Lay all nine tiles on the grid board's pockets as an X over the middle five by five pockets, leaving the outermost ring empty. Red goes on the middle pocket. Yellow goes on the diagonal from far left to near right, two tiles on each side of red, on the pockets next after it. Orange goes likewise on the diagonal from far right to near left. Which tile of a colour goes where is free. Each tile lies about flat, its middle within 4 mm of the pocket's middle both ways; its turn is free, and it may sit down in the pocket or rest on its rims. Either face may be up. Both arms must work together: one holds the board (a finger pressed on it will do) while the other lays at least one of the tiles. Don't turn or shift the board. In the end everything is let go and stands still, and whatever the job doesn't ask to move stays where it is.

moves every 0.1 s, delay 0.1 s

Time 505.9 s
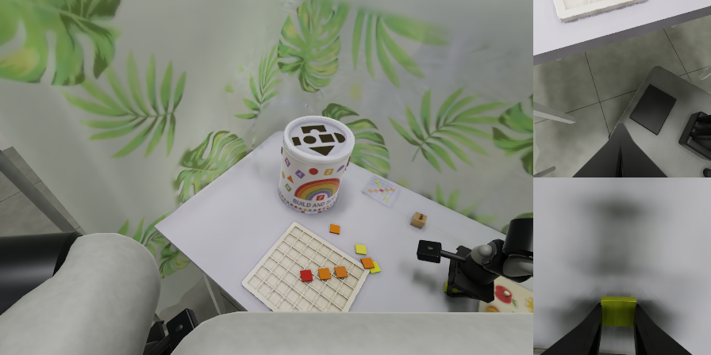C546 R607655311500600500551500586024e620537261 L470651284560571537553500415000e408540254

hold
R500494499
R500487499
R489478504500497499500
R481473508499494499500
R470478511499492500500
R468485511500493500500
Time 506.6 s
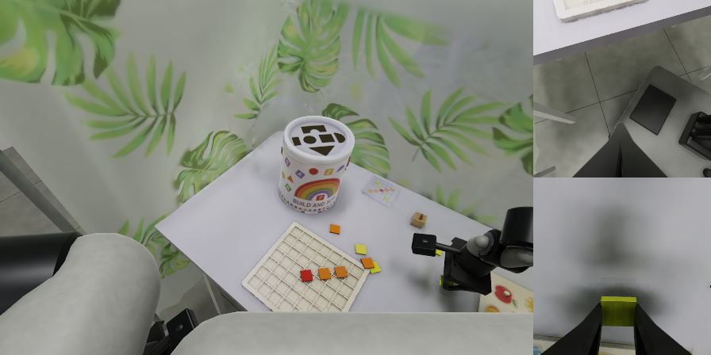C546 R602648314500600501546499589024e620534261 L470651284560571537553500415000e408540254

R464490510500493500500
R474493505499495501500
R475496508499495500500
R472497510499494499500
R462499511499492501500
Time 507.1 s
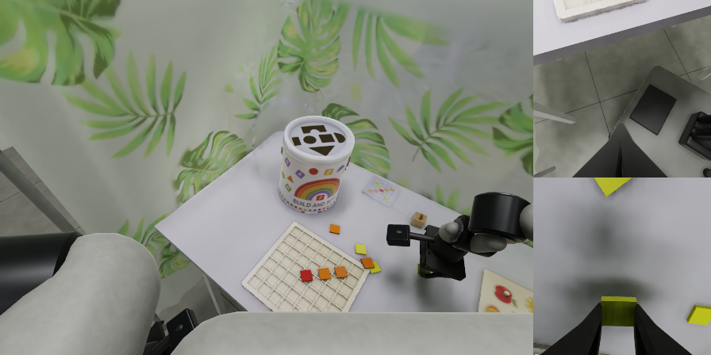C546 R590644318501600501538499593024e619536264 L470651284560571537553500415000e408540254

R471498507500494501500
R475498507500495500500
R471498509499494499500
R463498512499492500500
R474498509500494500500
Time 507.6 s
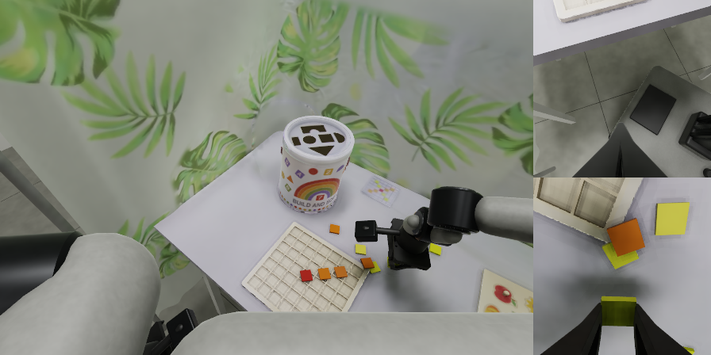C546 R572644323500600501525499597024e615544272 L470651284560571537553500415000e408540254

R478499508500495500500
R474500508499495499500
R465499511499493499500
R473498508499494500500
R476498509500495500500
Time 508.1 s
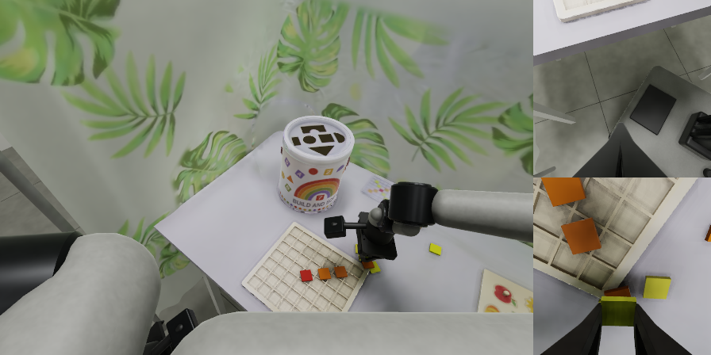C546 R557644328499600501515500599024e609550281 L470651284560571537553500415000e408540254

R475499510500494499500
R466499511499493499500
R474497509500495500500
R476498510500495499500
R474500509499494499500
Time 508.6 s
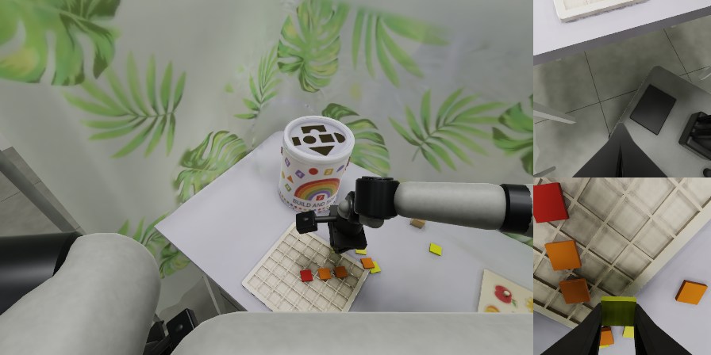C546 R544644333499600501505499600024e601554289 L470651284560571537553500415000e408540254

R465499511500492499500
R473497508500494500500
R476500508500495500500
R478502509500495499500
R475502508500494499500
